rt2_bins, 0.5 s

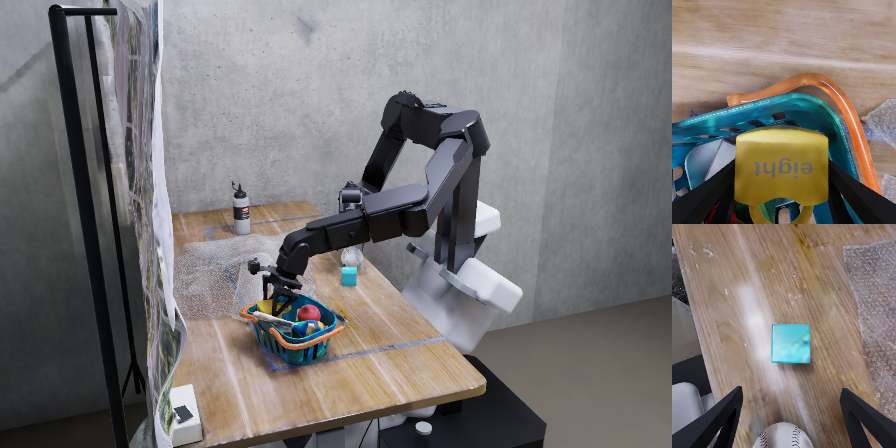R 300 47 103, 22 54 -81, 93 -38 0, 76. L 635 353 104, 44 4 -90, 8 -100 -1, 64. Camera 947 1686 824, -32 -88 -34, -94 34 0

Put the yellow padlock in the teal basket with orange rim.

0 133 136 120 128 129 128 62 128 128 123 128 128 128 195
